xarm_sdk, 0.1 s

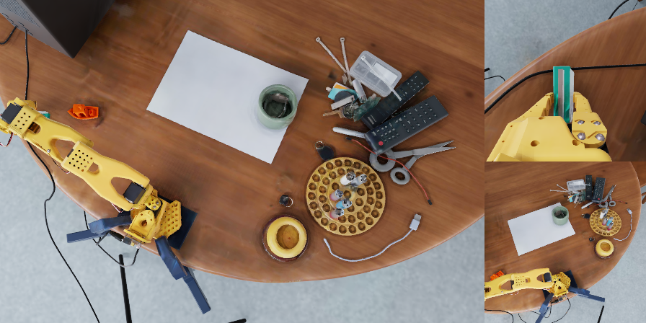R 46 330 42, 9 37 -92, 87 43 26, 23. Camera -10 -197 880, 19 10 -98, 45 -89 0
arm.set_servo_cartesian([46.1, 329.6, 41.7, 164.3, -16.3, 120.7])
arm.set_gripper_position(142)

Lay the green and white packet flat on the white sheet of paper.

arm.set_servo_cartesian([46.6, 328.5, 46.5, 163.4, -17.4, 121.1])
arm.set_gripper_position(0)
